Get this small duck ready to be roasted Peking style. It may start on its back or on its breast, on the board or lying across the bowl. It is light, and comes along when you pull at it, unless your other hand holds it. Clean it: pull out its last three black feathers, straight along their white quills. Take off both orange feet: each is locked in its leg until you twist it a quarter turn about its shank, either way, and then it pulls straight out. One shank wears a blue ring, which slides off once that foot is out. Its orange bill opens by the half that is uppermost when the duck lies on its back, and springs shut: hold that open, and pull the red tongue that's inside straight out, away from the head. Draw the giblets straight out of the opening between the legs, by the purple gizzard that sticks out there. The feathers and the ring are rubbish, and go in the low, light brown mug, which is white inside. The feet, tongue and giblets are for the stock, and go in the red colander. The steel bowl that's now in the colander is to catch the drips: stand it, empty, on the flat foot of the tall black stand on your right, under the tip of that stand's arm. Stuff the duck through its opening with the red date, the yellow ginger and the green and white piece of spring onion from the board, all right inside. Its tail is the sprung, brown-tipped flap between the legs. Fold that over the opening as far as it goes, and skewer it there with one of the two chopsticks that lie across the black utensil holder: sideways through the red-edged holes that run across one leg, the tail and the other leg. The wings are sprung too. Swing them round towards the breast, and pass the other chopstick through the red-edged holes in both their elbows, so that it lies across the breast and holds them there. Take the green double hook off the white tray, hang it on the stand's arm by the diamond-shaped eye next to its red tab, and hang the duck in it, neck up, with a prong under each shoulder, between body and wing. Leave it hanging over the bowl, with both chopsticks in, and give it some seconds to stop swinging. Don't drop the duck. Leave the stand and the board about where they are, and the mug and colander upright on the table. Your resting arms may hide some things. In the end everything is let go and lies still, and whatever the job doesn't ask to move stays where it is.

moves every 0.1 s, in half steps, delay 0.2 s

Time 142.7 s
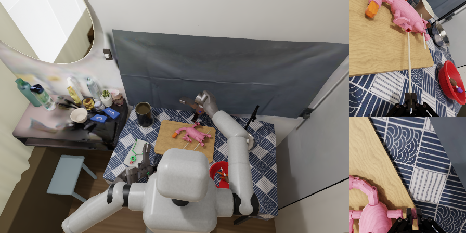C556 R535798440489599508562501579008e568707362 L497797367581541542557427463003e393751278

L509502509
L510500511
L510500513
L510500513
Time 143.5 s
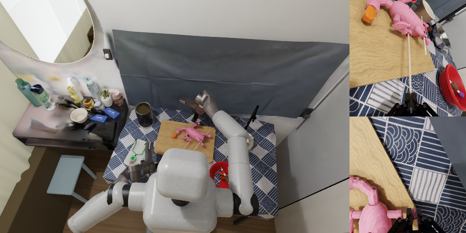C556 R535798440488599508562501579008e568707362 L501798371581541542557427463003e396756281

L507500509
L510500511
L510500513
L509500509
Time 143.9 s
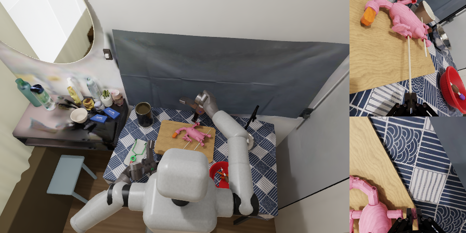C556 R535798440488599508562501579008e568707362 L502798373581541542557427463003e398758283

L505500505
hold
hold
hold
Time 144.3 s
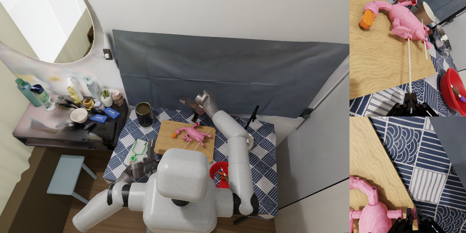C556 R535798440488599508562501579008e568707362 L503798374581541542557427463003e399759284

hold
L499482504504500499498
L495466509506500497498
L489462524507500495498
L485470537509500495498
L503484548506500497498
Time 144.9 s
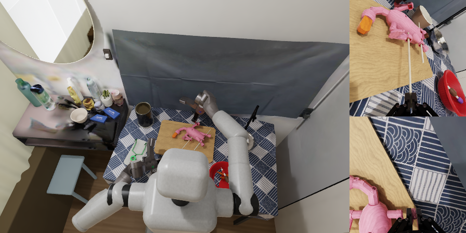C556 R535798440488599508562501579008e568707362 L502793376582538543555426461003e399759285

L524494553
L538496555
L540496555
L535496544
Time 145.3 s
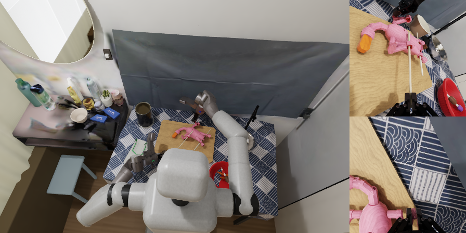C556 R535798440488599508562501579008e568707362 L506792386582536544554427459003e403763291

L527496534
L513498518
L503498508
hold
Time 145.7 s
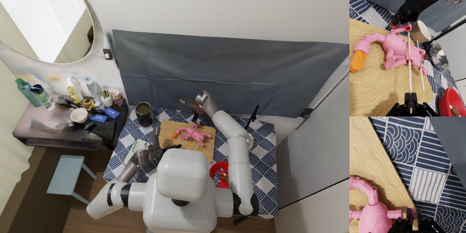C556 R535798440488599508562501579008e568707362 L511791393582536544554427459003e408768298

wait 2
L503500506
L506500511500500502498
L504498514
L506498511
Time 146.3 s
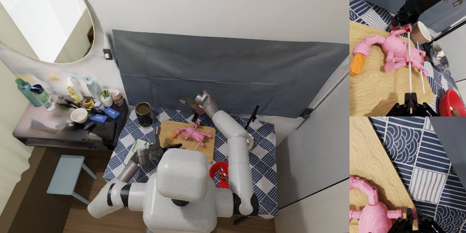C556 R535798440488599508562501579008e568707362 L511791394582536544555427459003e409768299

L508500511
L510502511
L510500513
L505500509
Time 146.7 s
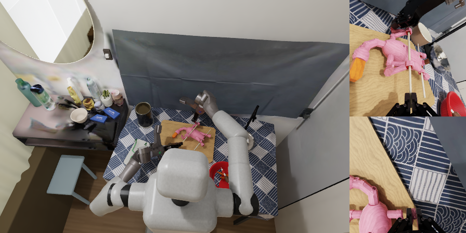C556 R535798440488599508562501579008e568707362 L513791396582536544555427459003e411769302

L505500509
L508502511
L510500513
L510500513
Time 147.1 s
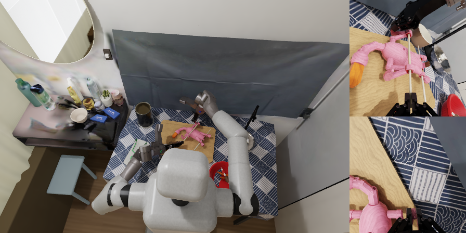C556 R535798440488599508562501579008e568707362 L514791398582536544555427459003e412770304

L510500513
L508502511
L508500511
L508500513
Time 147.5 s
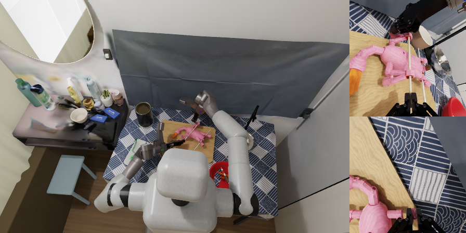C556 R535798440488599508562501579008e568707362 L516791401582536544555427459003e415771306

L510500513
L510502513
L510502511
L508500511
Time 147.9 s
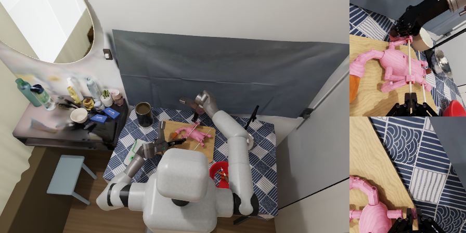C556 R535798440488599508562501579008e568707362 L518791403582536544555427459003e416772308

L503500508
hold
hold
hold
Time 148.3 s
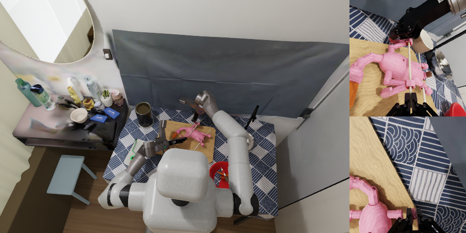C556 R535798440488599508562501579008e568707362 L519791404582536544555427459003e418772310

hold
R500500500500500500517 L500502500502500500522
R500500500500500500517 L500500500502500500522
R500500500500500500514 L500500498500500500517
hold
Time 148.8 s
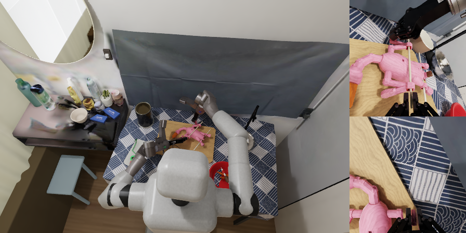C556 R535798440488599508562501579022e568707362 L519791405582536545555427458022e417772309

R500480500 L482490488
R500458500 L465480481
R498448502 L427482486497504519500
R498448500 L402488490495506535500
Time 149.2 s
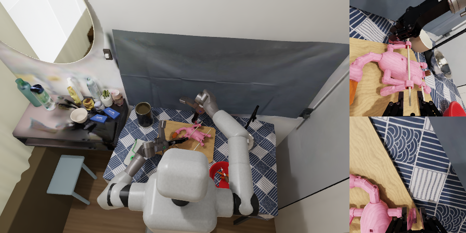C556 R535794440489599508562501579023e569705362 L516789403582536544554427458023e415770309

R498470500 L386484506496508545500
R498490500 L384490509493512551500
L381490515496512553500
L381488515496512553500e437422566
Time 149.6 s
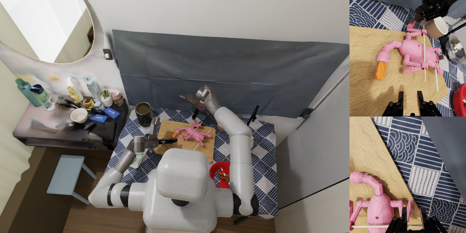C556 R535788440488599509562500579023e570701362 L495789400570563534571443459023e405763313

L381492515494510553500e417384571
L373498516494510557500
L380504497502502554500
L386508482507492551500e447406498
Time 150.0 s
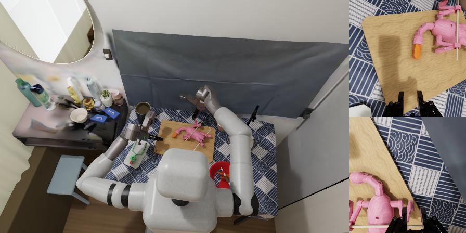C556 R535788440489599509562500579023e570701362 L472788402545586525584470454023e393747324

L424512464509488537500e459430482
L445512466512486527500
L474508473506494513500
L494506487
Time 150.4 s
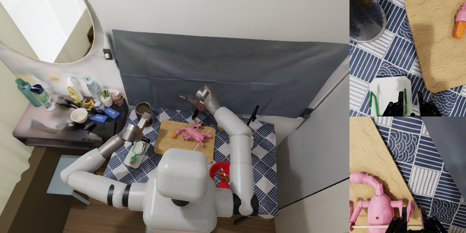C556 R535788440488599508562500579023e570701362 L454790398516593534592498461023e385732325

L498502498
hold
hold
L500514502
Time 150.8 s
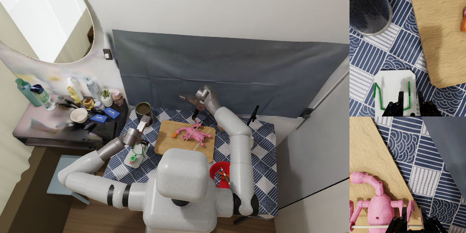C556 R535788440488599508562500579023e570701362 L453791396515593534592500461023e384731323

L503528506
L507542507
L507548509498502498500e507510509
L507542507e503502510
L503530508
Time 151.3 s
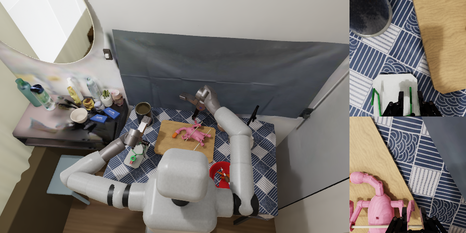C556 R535788440488599508562500579023e570701362 L454798398515593534592500460023e385733324

L505512505
L502504500
L502500500500500500476
L500500500500500500476
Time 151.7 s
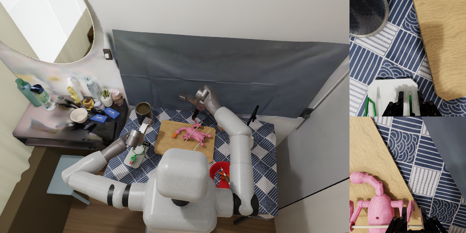C556 R535788440488599508562500579023e570701362 L455801399515593534592500460023e386734325

L502500500500500500487
Le496490503
Le496490503
hold
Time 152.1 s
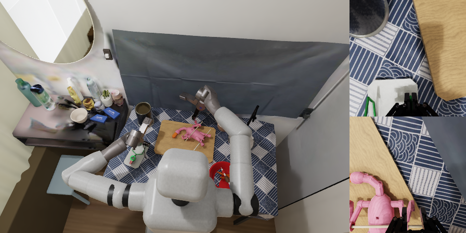C556 R535788440488599508562500579023e571701362 L455801399515593534592500460004e386733325

R516484500510496499500 L505466505499496494497
R530470500520494499500 L512434510501492490497
R556436498534488499500 L538430541503476477497
R572416496546482497500 L565448559501462462497
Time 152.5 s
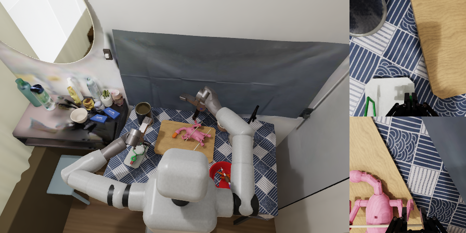C556 R538786440490598515560494580023e579698359 L456796399518593533593496463004e386733327

R569414486550478497500 L578460566500458456497
R555424478550478497500 L576462566500458456497
R527446460548478497508 L580466565498456456497
R509462448546476497509 L578470566496456458497
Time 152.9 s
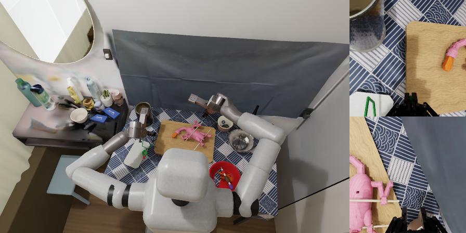C556 R551771438488588547548464580023e604690347 L471786412534585540594468490004e391736333

R480486430544474496506 L580474565494456458497
R467500422544476496500e558548443 L580474567494456458497
R453512416538476497500e544552457 L583478569492454461497
R454518420534478497500 L585480571490454461497
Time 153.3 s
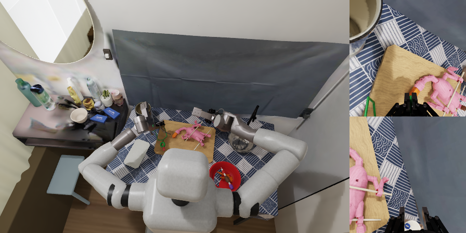C556 R549765428481566572532435569031e619693334 L486780426543575551578441521004e402744340

R467516442522484497500 L587480572490454461497
R480518458510492499500 L584480575491454463497e612544532
R494506485506496499500 L578480567493458465497e611536524
R499508492 L575484556491462465497
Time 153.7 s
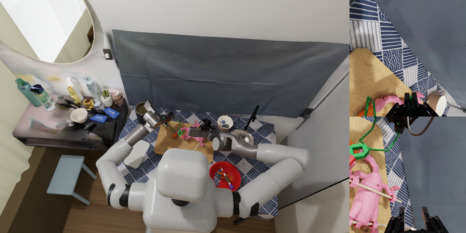C556 R542766417474552581524422558031e624699330 L502776441542567562549426547004e419752347

R502504500 L550492539493474477497
L534492525496484486497
L512496514499490494497
L507498503
